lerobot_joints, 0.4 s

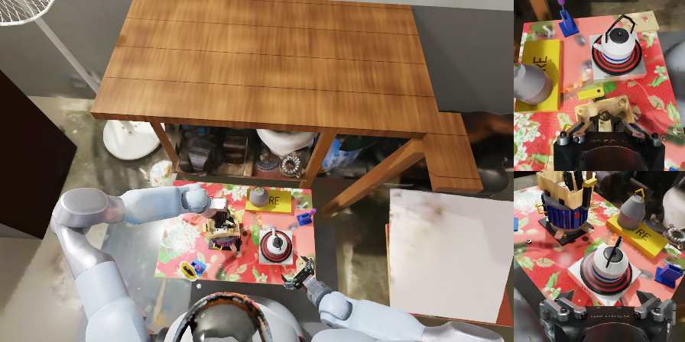R joints -35 12 -61 126 43 -9 27, 281 -179 138, 55 37 -75, 69 -70 16, 99. L joints -30 -53 98 -92 -50 18 29, 425 64 141, -3 -41 -91, -100 8 -1, 20. Camera 75 -31 1362, 45 1 -89, 6 -100 2
{"right_j1.pos": -34.8, "right_j2.pos": 11.7, "right_j3.pos": -61.1, "right_j4.pos": 125.6, "right_j5.pos": 43.4, "right_j6.pos": -8.9, "right_j7.pos": 26.7, "right_grip.pos": 96, "left_j1.pos": -29.8, "left_j2.pos": -52.9, "left_j3.pos": 97.6, "left_j4.pos": -92.0, "left_j5.pos": -50.4, "left_j6.pos": 17.7, "left_j7.pos": 29.4, "left_grip.pos": 19}

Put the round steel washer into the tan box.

{"right_j1.pos": -50.5, "right_j2.pos": 21.2, "right_j3.pos": -58.7, "right_j4.pos": 114.7, "right_j5.pos": 62.6, "right_j6.pos": 16.8, "right_j7.pos": 47.5, "right_grip.pos": 97, "left_j1.pos": -29.4, "left_j2.pos": -53.1, "left_j3.pos": 97.7, "left_j4.pos": -92.0, "left_j5.pos": -50.2, "left_j6.pos": 18.0, "left_j7.pos": 28.8, "left_grip.pos": 34}
